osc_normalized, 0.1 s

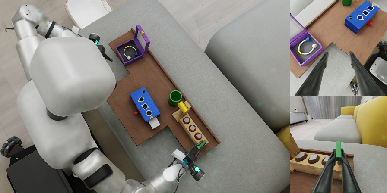R 350 -277 134, 98 21 -1, 21 -98 1, 8. L 212 176 164, 52 -57 -64, -74 -67 0, 41. Camera 101 -280 1145, 16 26 -95, 85 -53 0

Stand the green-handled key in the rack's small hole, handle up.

[0.012, 0.004, 0.001, -0.010, 0.045, 0.005, 0.75, 0.000, 0.000, 0.000, 0.000, 0.000, 0.000, -1.00]
